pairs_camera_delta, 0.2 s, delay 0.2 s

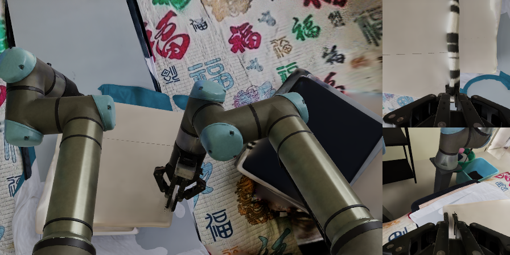R -48 185 1104, -29 85 45, -95 -29 -6, 10. L -278 -52 1201, 26 24 93, -95 -10 29, 10. Camera 1300, 0 -39 -92

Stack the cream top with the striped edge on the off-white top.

R: position x=-28 y=+5 z=+4 rotation rx=+0.0 ry=-0.2 rz=-0.6 grip=-10 | L: position x=-29 y=+5 z=+5 rotation rx=-0.1 ry=-0.2 rz=-0.5 grip=-10
